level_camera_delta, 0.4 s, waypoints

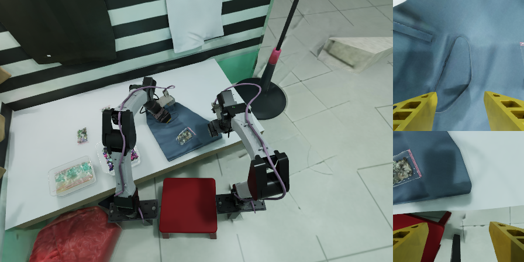R 101 795 496, -10 94 33, 94 -1 33, 70. L -177 877 628, 34 93 15, 65 -11 -75, 52. Camera 949, -1 85 52, 100 1 0

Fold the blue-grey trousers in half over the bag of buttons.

R446585521498495501499 L443507591531528462486
